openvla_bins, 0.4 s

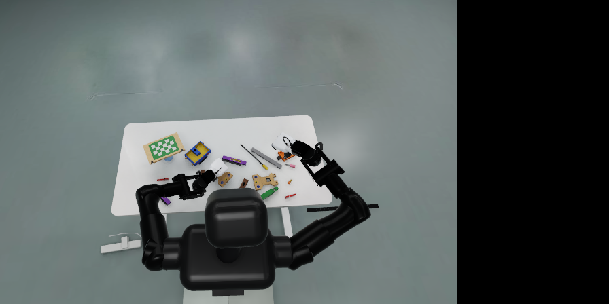R 249 6 1190, -14 55 82, -59 -71 38, 53, tips -45 112 187, -44 183 203, -49 123 148, -68 130 138, -88 137 128. L -46 125 1363, 7 50 86, 67 -67 33, 43, tips 36 106 189, 38 183 200, 43 125 148, 65 130 140, 85 134 133. Camera 1309, 0 -47 -88

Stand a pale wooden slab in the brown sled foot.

128 128 128 128 128 128 138 128 128 128 128 128 128 128 128 128 128 128 128 128 128 128 114 119 107 110 162 87 0 128 128 128 128 128 128 128 128 128 128 128 128 128 128 128
